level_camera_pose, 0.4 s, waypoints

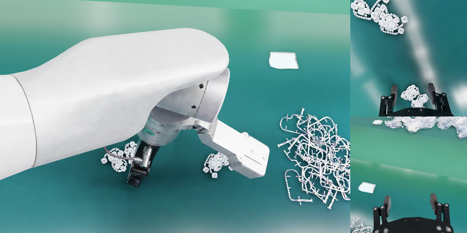R 508 558 360, -26 58 77, 94 -3 33, 71. L 98 687 205, 0 100 -1, -24 -1 -97, 57. Camera 703, 20 91 36, 98 -21 0
R627640340474558577594497533071 L525672301500600499476499403057

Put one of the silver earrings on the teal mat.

L524673301500600500476500403057
